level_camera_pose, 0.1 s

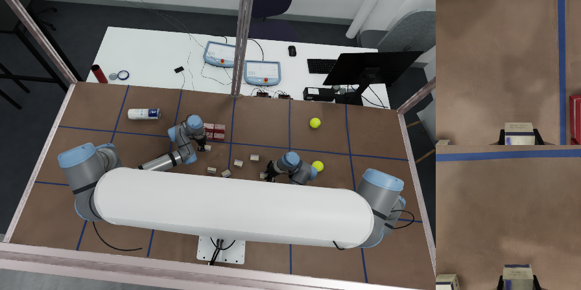R 313 1498 504, -24 97 2, -11 -1 -99, 36. L -70 1510 698, 14 99 -4, 19 1 98, 36. Camera 1573, 1 90 43, 100 -1 0
R578874376476597502489499401036 L483878425514599496519501598036

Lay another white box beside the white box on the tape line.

R578874376476597502489499401000 L482875425514599496518501598000
